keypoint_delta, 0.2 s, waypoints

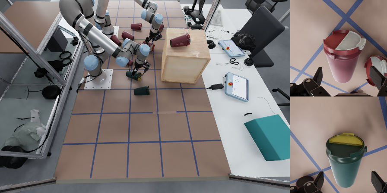R -80 893 756, -28 95 12, -41 0 -91, 89. L 64 893 1181, -20 95 23, -76 0 -65, 88. Camera 993, 1 87 48, 100 -1 0

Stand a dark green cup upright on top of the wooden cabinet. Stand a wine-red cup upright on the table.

R490544507502500500500500501 L493543511501500501501500501
